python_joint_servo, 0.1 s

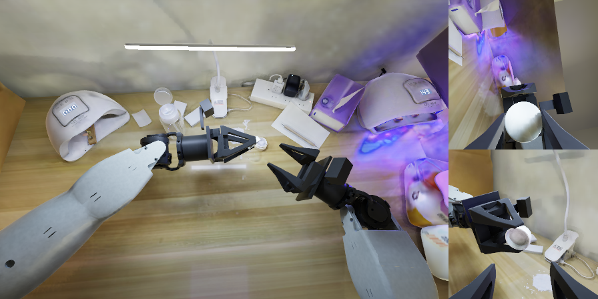R joints 18 -21 -4 97 -26 15 57, 465 -210 134, 57 82 11, 82 -57 2, 50. L joints 21 23 -52 -82 96 39 27, 497 -148 142, 7 -100 5, -21 3 98, 32. Camera 309 -84 559, 38 -1 -92, -3 -100 1
right.servo_j([0.311, -0.373, -0.067, 1.690, -0.461, 0.258, 1.002])
right.gripper.move(0.050)
left.servo_j([0.368, 0.397, -0.901, -1.436, 1.667, 0.679, 0.468])
left.gripper.move(0.032)

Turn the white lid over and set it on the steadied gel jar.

right.servo_j([0.261, -0.428, -0.049, 1.651, -0.434, 0.216, 1.038])
right.gripper.move(0.051)
left.servo_j([0.461, 0.424, -0.982, -1.391, 1.530, 0.628, 0.571])
left.gripper.move(0.021)
